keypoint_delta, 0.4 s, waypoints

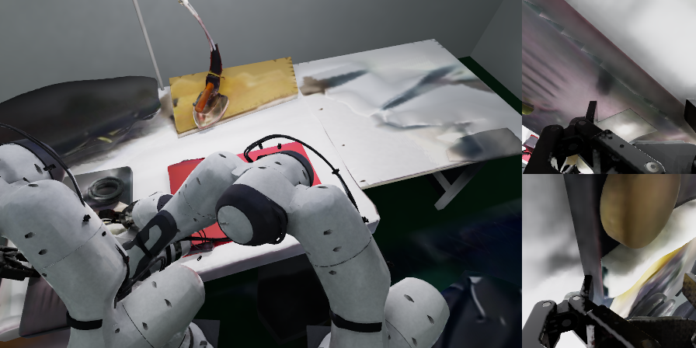R -452 909 464, -69 68 24, -72 -68 -14, 88. L -660 929 327, 54 83 13, -70 37 61, 88. Camera 957, 0 81 58, 100 0 0

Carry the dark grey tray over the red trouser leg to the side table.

R487495493503502499501502505 L511497508504500499500499495
